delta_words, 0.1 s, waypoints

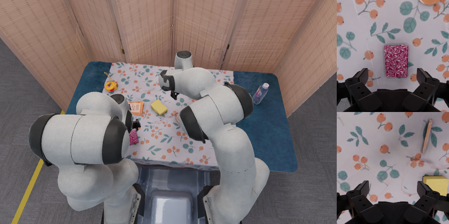R 76 986 707, 1 100 1, -77 1 -64, 85. L -226 1021 475, -2 100 0, 96 1 28, 85. Camera 1105, 0 86 51, 100 0 0

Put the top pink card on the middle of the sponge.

R right 21 up 9 near 10 tipnear 1 tipleft 1 close 1 L right 10 down 15 near 1 ccw 1 tipright 1 close 1
